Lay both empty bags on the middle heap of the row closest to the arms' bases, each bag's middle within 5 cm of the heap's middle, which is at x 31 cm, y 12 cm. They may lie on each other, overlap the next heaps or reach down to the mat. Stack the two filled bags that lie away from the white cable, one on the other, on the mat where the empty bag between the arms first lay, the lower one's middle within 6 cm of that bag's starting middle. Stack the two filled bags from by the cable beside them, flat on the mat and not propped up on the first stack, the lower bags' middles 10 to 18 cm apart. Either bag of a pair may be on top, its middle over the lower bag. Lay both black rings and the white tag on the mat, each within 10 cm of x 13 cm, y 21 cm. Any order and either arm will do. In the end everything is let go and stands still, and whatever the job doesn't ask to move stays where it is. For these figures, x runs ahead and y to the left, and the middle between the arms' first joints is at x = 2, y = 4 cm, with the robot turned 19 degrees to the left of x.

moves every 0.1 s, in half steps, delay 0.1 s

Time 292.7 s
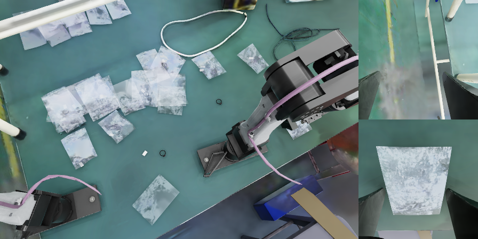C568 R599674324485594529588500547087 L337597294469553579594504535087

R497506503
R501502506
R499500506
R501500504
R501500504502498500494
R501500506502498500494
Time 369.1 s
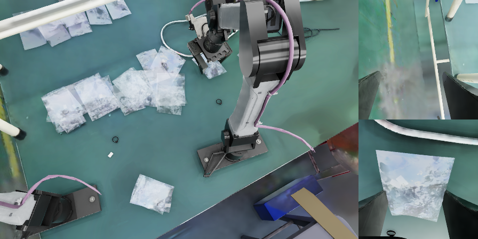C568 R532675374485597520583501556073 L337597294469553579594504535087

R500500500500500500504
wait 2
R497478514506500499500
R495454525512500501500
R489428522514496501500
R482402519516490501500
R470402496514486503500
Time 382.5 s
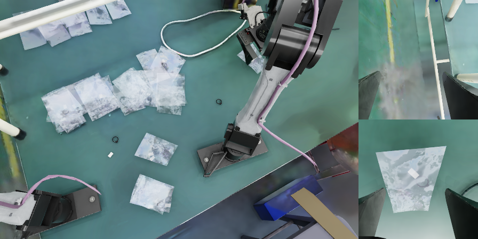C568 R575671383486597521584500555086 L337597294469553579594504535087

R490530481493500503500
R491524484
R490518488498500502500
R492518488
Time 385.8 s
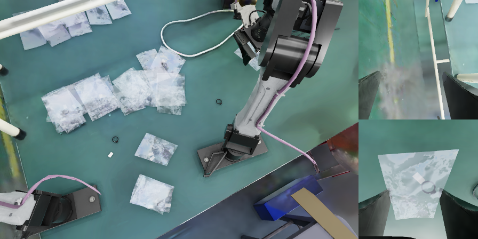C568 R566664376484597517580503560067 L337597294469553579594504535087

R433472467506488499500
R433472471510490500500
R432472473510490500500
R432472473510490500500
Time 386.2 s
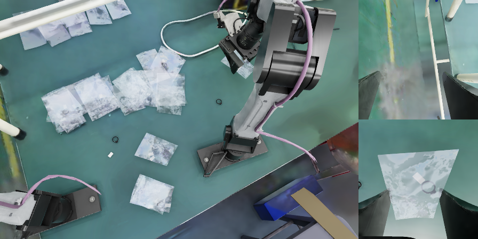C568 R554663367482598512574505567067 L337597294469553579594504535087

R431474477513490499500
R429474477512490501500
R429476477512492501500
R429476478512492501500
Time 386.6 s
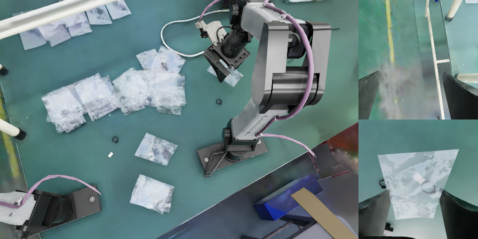C568 R542663358481598510568505573067 L337597294469553579594504535087

R427476478512494501500
R427478478514494503500
R427478478514494503500
R425478478511494504500
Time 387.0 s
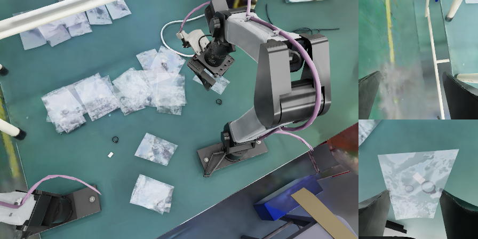C568 R531662350481598509562504578067 L337597294469553579594504535087

R423478477511496504500
R424480475511496504500
R424478473511496504500
R425478469511496506500
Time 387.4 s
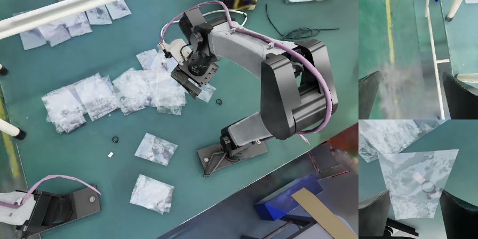C568 R519662342482598508555503583067 L337597294469553579594504535087

R426478465511496506500
R431478459509498508500
R434480455509498508500
R439480450509498508500
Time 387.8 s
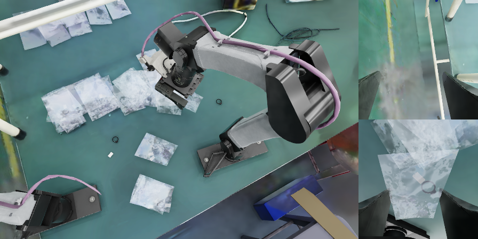C568 R508662333481598507548503587067 L337597294469553579594504535087

R440480446509496508500
R445478443508496510500
R447478442508498510500
R450478438508498512500
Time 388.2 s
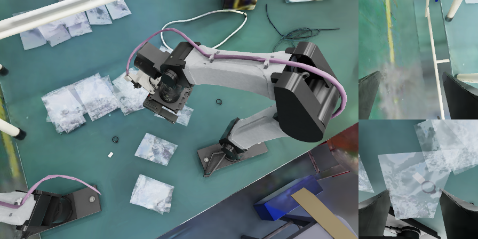C568 R502662322482598506542503591067 L337597294469553579594504535087

R448480436506498511500
R448482436506498511500
R446482435506498511500
R446486439506498511500
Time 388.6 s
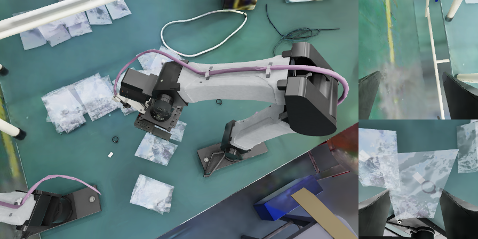C568 R496662308481598505534502594067 L337597294469553579594504535087

R446490445504500509500
R450490465504502511500
R452492475503506513500
R451494481503506513500
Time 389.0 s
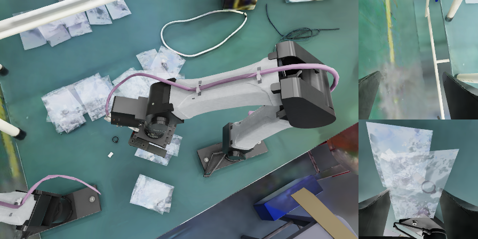C568 R493664299482598505531501595067 L337597294469553579594504535087

R457500482504506511500
R463496490502504511500
R470496496502504511500
R475500501502502509500
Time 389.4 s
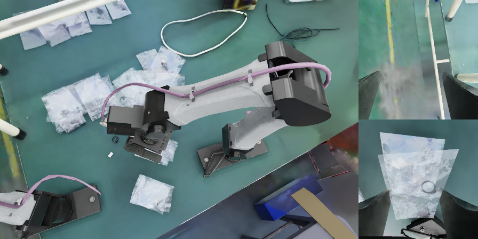C568 R490666296480598506532501595067 L337597294469553579594504535087

R477506501503502507500
R479508502503500507500
R479506502503500507500
R479506502503500507500
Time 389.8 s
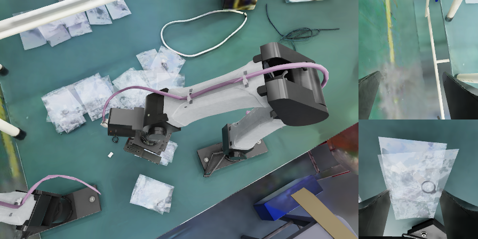C568 R490669296480598506533501594067 L337597294469553579594504535087

R477500501503500507500
R479494502503500507500
R479492502503500507500
R479490502503500507500
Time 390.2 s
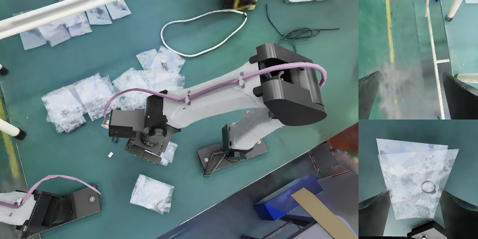C568 R490670296480598506533501594067 L337597294469553579594504535087

R477490501503500507500
R477490501503500507500
R479490502501500506520
R479490502501500506520
R482490500501500506513
R484488501501500506500
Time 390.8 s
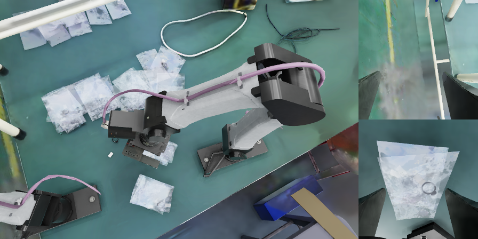C568 R489670296479598507533500594086 L337597294469553579594504535087

R488490499
R494494499
R496496499
hold
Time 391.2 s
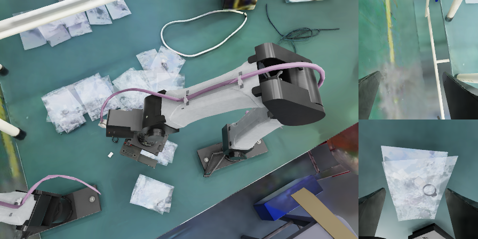C568 R488669296477597507533500594086 L337597294469553579594504535087

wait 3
R487472505500500508500
R473448511499500514500
R498446530500506508500
R531462548498508498500
R552484562498510489495
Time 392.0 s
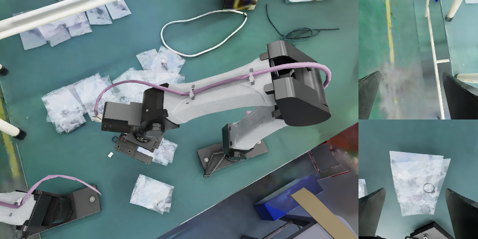C568 R485663298473596508535502594086 L337597294469553579594504535087

R550496564496510489495
R546500563495508493492
R545504565495506495495
R550508564495506495492
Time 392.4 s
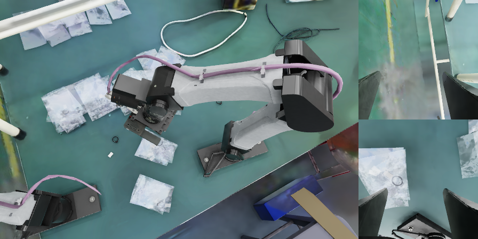C568 R491661310478597512545500589078 L337597294469553579594504535087

R554512563493506492495
R556516561491506492492
R557516559491506492495
R558518555491504492492
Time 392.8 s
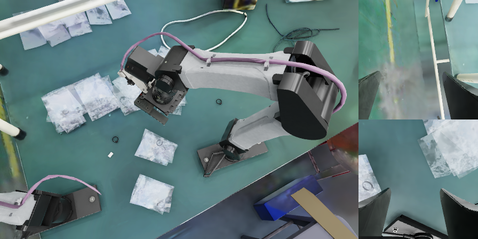C568 R497660323479597514553499585069 L337597294469553579594504535087

R556520553490504492495
R561520550490504492492
R564516547489504494494
R570510538491506496492
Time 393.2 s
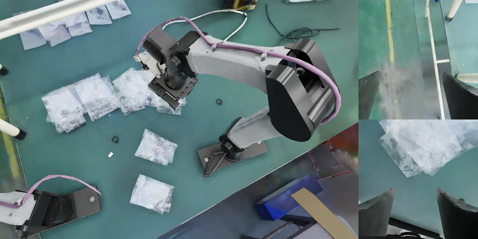C568 R506662334483598514560499580060 L337597294469553579594504535087

R574510528491506496495
R579510515491506496492
R583510504490506498495
R586510492490506498492
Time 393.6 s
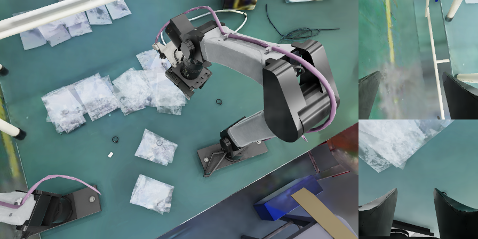C568 R517662342487598514567498574051 L337597294469553579594504535087

R586512482490504500495
R560514478490500500500
R552520476492496500500
R546524475491494502500
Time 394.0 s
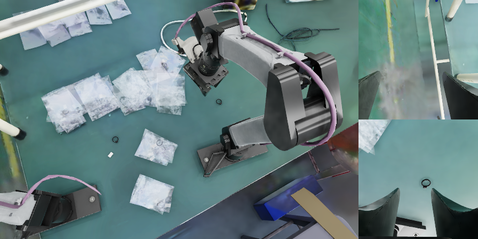C568 R529662343489598515572498570045 L337597294469553579594504535087

R549524474491494502500
R538522477491492502500
R524526476491492502500
R515532477491492504500
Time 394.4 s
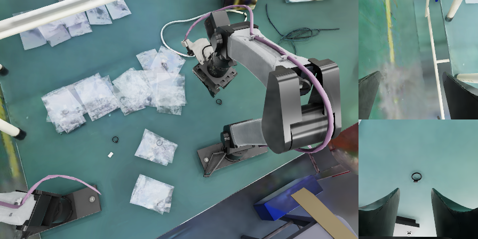C568 R536663343490598514572498570045 L337597294469553579594504535087

R511534478493494505500
R509534475491496504500
R508534473491498504500
R509536475489498504500
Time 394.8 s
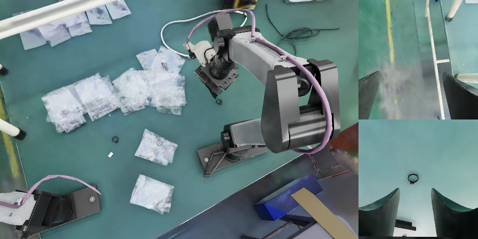C568 R537666343489598515570497571045 L337597294469553579594504535087

R509534475489498504500
R506530473489498504500
R504526472489498504500
R504522472489498504500
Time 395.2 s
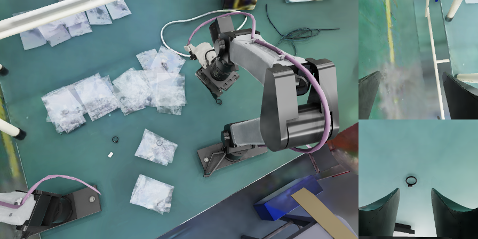C568 R538668344489598515570497571045 L337597294469553579594504535087

R504520474489498504500
R504520474489498504500
R504520474489498504500
R500516480491498502500
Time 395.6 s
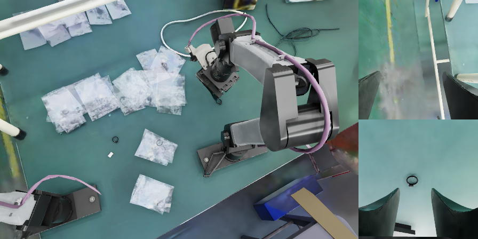C568 R538669342489598513570499571045 L337597294469553579594504535087

R499510487494498501500
R499504494
R501502496
hold
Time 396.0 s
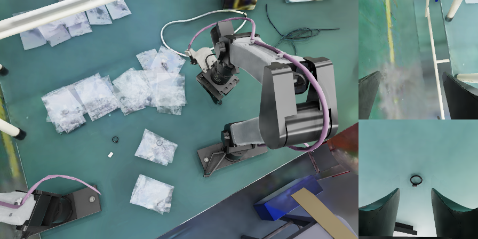C568 R538670341488599511570501572045 L337597294469553579594504535087

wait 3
R503510497
R503518497498502500500
R505520497
R501516504
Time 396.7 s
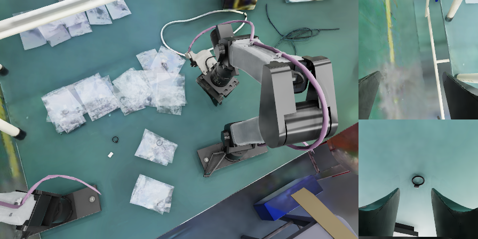C568 R539672339488599509570502572045 L337597294469553579594504535087

R501514506
R500510508
R499512504
R499514506
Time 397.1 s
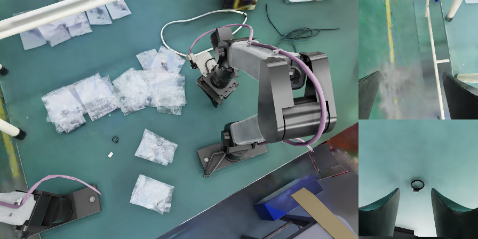C568 R539674340488599509570502571045 L337597294469553579594504535087

R499510504
R499504506
R498502508504500501500
R498502508
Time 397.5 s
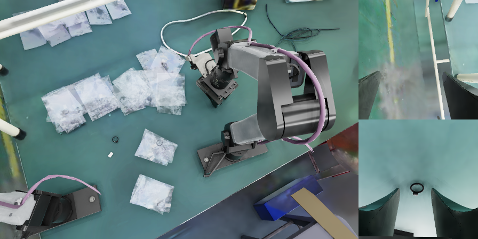C568 R539676340488599509570502571045 L337597294469553579594504535087

R499502506
R499502506504500501494
R499502506504500501494
R497502503502500500488
R496502499500500502488
R497502497500500502488
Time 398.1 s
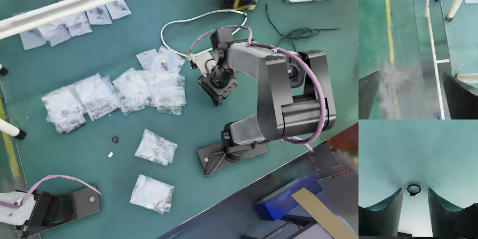C568 R539676341489599511570500571033 L337597294469553579594504535087

R497500497498500502488
R497500495498500502488
R497500495498500502488
R497500495498500502489
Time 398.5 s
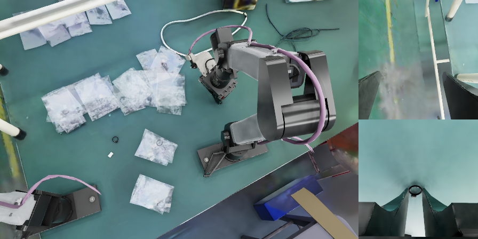C568 R539676341488599511570500571019 L337597294469553579594504535087

R497500495498500502494
R497500495498500502494
R497500495498500502494
R497500495498500502504
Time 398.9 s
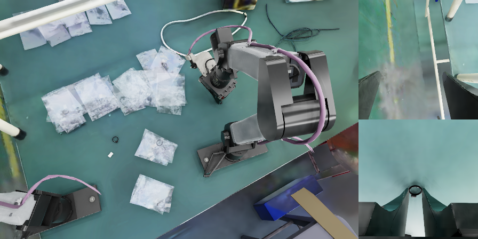C568 R539676341488599511570500572018 L337597294469553579594504535087

R497500495
R497500497
R497500497
hold
R495478515505500503500
R491456531513500505500
R479432532515500505500
R469410538522500503500
R455418519516502499500
